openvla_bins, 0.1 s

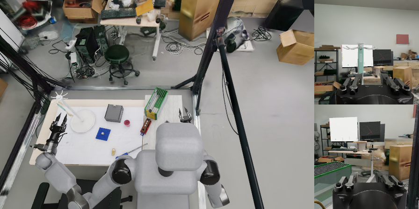R 198 30 1338, -23 -81 53, 97 -21 10, 40. L -627 69 1125, 17 -92 36, 98 15 -9, 39. Camera 1365, -1 -47 -88

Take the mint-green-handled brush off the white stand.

128 128 128 128 128 128 117 124 130 124 130 128 126 117
